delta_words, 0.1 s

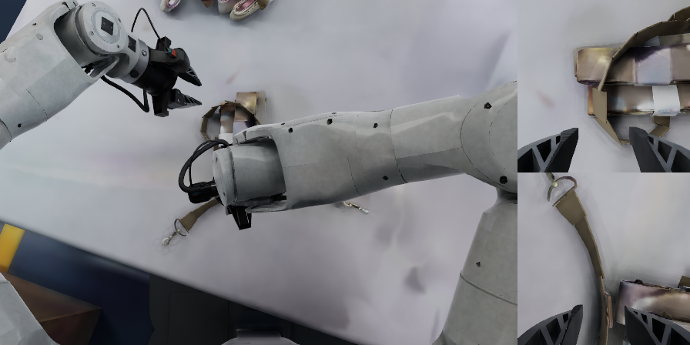R -49 769 153, -20 98 7, -23 -11 97, 29. L -125 754 352, 54 84 2, 1 2 -100, 37. Camera 869, 0 97 24, 100 0 0

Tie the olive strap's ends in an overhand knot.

R left 3 down 32 near 1 tipnear 1 ccw 2 open 1 L right 19 down 26 away 5 tipnear 1 tipleft 1 close 1
